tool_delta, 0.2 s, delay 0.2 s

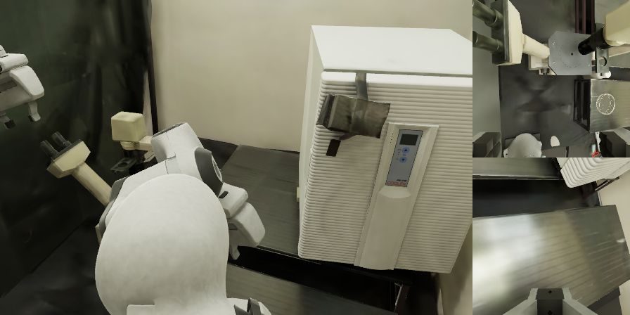R -12 546 573, 39 91 -14, 75 -40 -52, 0. L -514 365 829, 33 94 -11, 89 -35 -31, 78. Camera 847, 0 49 87, 100 0 0

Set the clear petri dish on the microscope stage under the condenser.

R488457539496499483500 L500500500500500500501
